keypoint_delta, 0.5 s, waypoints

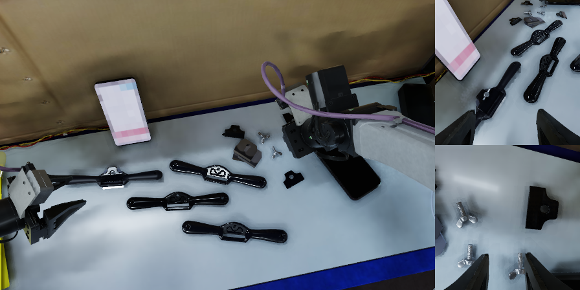R 161 694 339, -22 90 37, 89 3 46, 28. L -261 629 194, 74 44 51, 57 -1 -82, 49. Camera 739, 0 91 42, 100 0 0

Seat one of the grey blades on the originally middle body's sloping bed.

R461475510503504496533516464 L500500500503500496498500504
